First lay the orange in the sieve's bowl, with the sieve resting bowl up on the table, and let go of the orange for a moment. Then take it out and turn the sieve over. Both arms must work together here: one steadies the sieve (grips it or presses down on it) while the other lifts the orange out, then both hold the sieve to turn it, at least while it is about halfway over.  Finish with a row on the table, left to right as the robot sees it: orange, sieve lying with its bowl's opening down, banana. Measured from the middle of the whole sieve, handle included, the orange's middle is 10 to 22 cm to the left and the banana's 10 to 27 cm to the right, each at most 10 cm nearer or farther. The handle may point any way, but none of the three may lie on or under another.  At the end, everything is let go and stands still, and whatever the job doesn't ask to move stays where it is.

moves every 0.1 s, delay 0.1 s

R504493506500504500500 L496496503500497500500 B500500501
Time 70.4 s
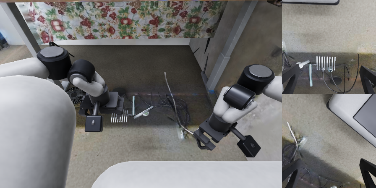C546 R557616308502600498421500439089e618549268 L467604322498600499400498498090e408536264

R508488511500509500500 L491491506500495500500
R516474523501517500500 L484483511501490500500
R522465531501522499500 L479478515502486500500
R527458538502525499500 L474473517502484500500
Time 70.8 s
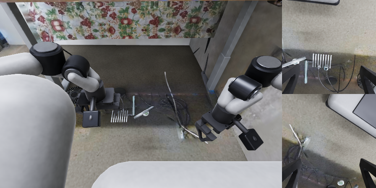C546 R561607315500600497411499455089e619541268 L462599325499600499401499486090e408530262

R528456540502526499500e498457499 L471472518501482500500
R527457537501526499500e496462499 L473472518501483501500
R525456537502525499500 L476475516501486501500
R521464531502520498500 L481480512501489500500
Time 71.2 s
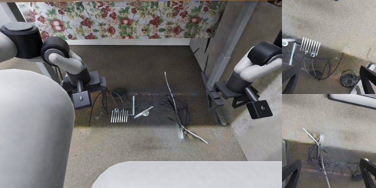C546 R569593328498600498401498485089e618529268 L453591331501600499406500465090e408522260

R518473524501516499500 L483483511501490501500
R510483515501511500500 L489487508501493501500
R508489511501508499500 L491490506501495501500
R505495505500504499500e497492501 L495494502
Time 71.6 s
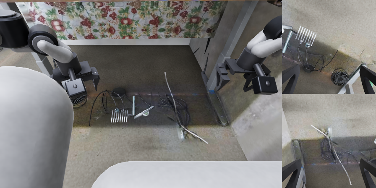C546 R575582337499600501400499505089e617523268 L447585335501600500411501454090e409518258

R503498502e497493501 L497496501
R502498502 L500497501
R501498502 L500497501
L500497501
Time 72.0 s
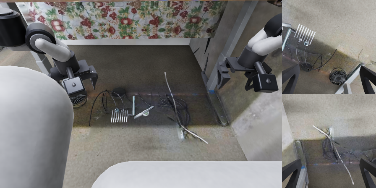C546 R575582337500600500400500506089e616521268 L447585335501600500412501453090e409517258

L500497501
L500498501
hold
hold
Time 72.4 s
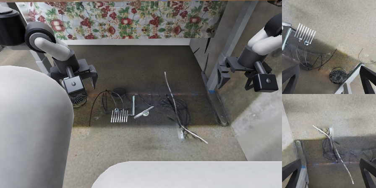C546 R575582338500600500400500506089e616521268 L447584335501600500412501453090e409517258

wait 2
R501493500e500493500 L500493500e500493500
R501486500e500486500 L500486500e500486500
R499480501e501482501 L500481501e499481501
R497479501e502481502 L501478503e497479502
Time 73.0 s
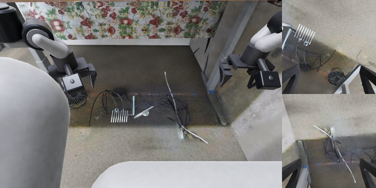C546 R576578338500600501400500509089e616518268 L446580335501600500413501451090e410514257

R498479499e503478502 L500480500e496477502
R499480497e503477501 L499482497e496476502
R499480499e503478502 L499480500e496476502
R499477500e503476502 L500479500e496475503
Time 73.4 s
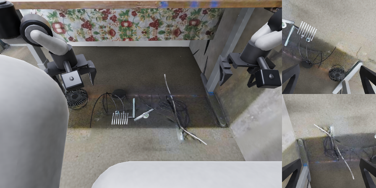C546 R579579336500600501400500510089e617519265 L449580336500600501412501453090e412515258

R499479498e503476501 L501482497e496475502
R499480497e502477501 L499480498e497476501
R499480498e503479501 L499479501e496477502
R499478499e503477501 L500481499e496476502
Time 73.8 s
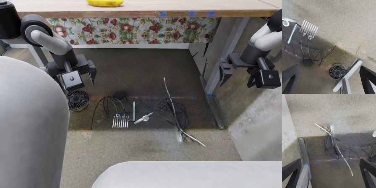C546 R574577334500600501400500509089e613518262 L445579333500600502412501453090e408514254

R499480497e502477501 L501483496e497476502
R500481498e503478501 L500479501e497476502
R499477500e503476501 L500478501e496475502
R499478498e503476501 L501482497e497476502
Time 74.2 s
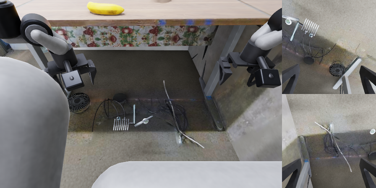C546 R576578337500600501400500509089e616519265 L447581335500600501412501453090e410515257

R500480497e502477501 L499480498e497476501
R500480498e503478501 L499479501e497477502
R500478499e503477501 L500480500e497476502
R499479497e502477501 L501483496e497476501
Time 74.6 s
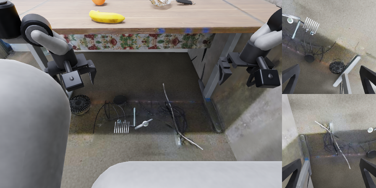C546 R571581338500600501400500508089e611522267 L442584336500600501412500452090e405518258

R500481498e503478501 L501478502e497477502
R500477499e503476501 L500478501e496476502
R500478498e502476501 L500482496e497476501
R500480498e503478501 L499480500e496477502
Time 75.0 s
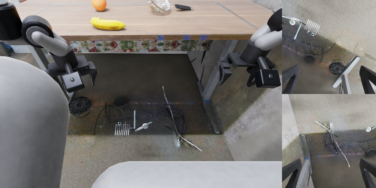C546 R577578337500600500400500509089e616518266 L448580336501600500412501453090e410514258

R499478499e503477501 L499480500e496475502
R499480497e503477501 L501483496e497475502
R500480497e502477501 L501480498e498476501
R501480499e502478501 L500478502e497477502
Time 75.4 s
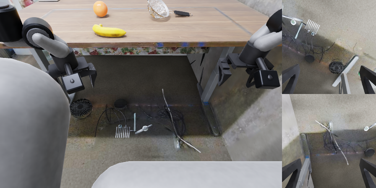C546 R576577336500600500400500508089e616517266 L447579333500600500412500452090e410513256

R501477499e503476501 L500479500e496476502
R500479498e502477501 L501483496e497476501
R500481498e503479501 L500480500e497477502
R500478499e503477501 L500479501e496476502
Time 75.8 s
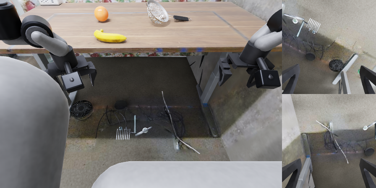C546 R581576342500600501400500508089e621517271 L452578339500600501412500452090e415513261

R500479497e502476501 L501481497e497476502
R500481498e503478501 L501480500e496477502
R500477499e503476501 L500479500e496475502
R500478498e503476501 L500483497e497475502
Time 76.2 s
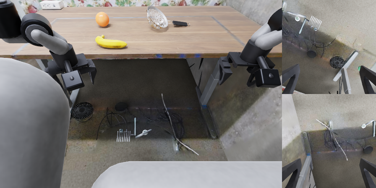C546 R577580340500600501400500508089e617521269 L447582337500600501412501452090e411517258

R500481497e502477501 L500480498e498476501
R501481498e502478501 L500478502e497477502
R500478499e503477501 L500479500e496476502
R499479498e502477501 L500483496e497476501
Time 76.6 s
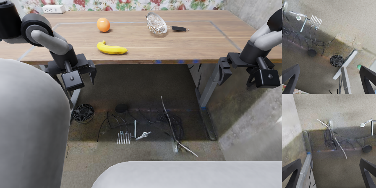C546 R574575339500600501400500508089e614516268 L445577337500600501412500453090e408512259

R500481498e503479501 L500480501e497477502
R500478499e503477501 L500479501e496476502
R500479497e502476501 L501482497e497476502
R500481497e503478501 L501479500e496477502
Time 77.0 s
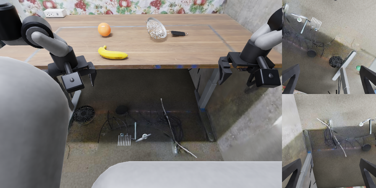C546 R575577336500600501400500508089e615517266 L446579334500600500412500452090e409513256

R500477499e503476501 L501478500e496476502
R500478498e502476501 L500483496e497475502
R500481498e503478501 L500481500e496476502
R499478499e504477502 L501478501e496475503
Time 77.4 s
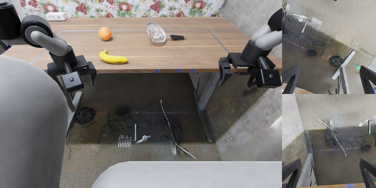C546 R578579338500600501400500508089e618520267 L448581334500600500413500451090e412516256

R500479497e503477501 L500480499e496475502
R501480497e502477501 L499482497e497476501
R500480499e502478501 L499479501e496477502
R500478499e503476501 L500480500e496476502
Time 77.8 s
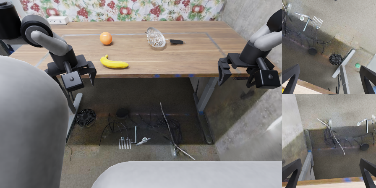C545 R579579340499600501400499509089e618520269 L450581339500600501412501453090e412516261

R500479498e502476501 L501483496e497476502
R501481498e503478501 L501479501e496477502
R500478499e503477501 L500478501e496475502
R500479498e503476501 L500483496e497475502
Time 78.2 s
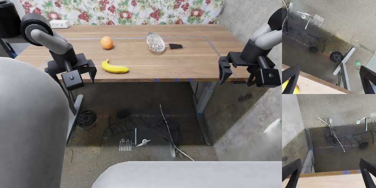C546 R573577341500600501400500509089e612518269 L443579340500600502412501453090e406515262

R501482497e502478501 L500483497e498477501
R501488499e502487501 L500486502e497486502
R499492499e502492501 L500494500e497492502
R499500497e502497501 L500503497e497496502
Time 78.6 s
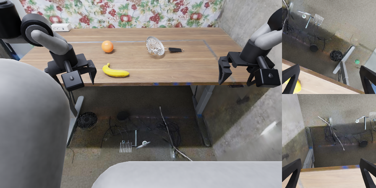C546 R576580336500600502400500508089e615521265 L446582333500600502412500453090e409517255

R499502497e502499501 L501503497e498498502
R500501497e502499501 L501502498e498497501
R500501497
hold
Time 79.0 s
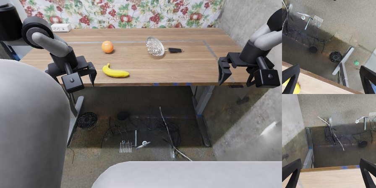C546 R574582337500600501400500508089e613522266 L444585334500600500412500453090e407518257

hold
hold
B505501501
B510501501
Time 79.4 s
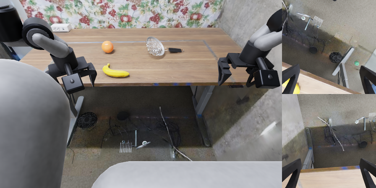C546 R574582337500600501400500508089e613523267 L444585334500600500412500453090e407518258

B515502501
B518502501
B519503501
B519503501
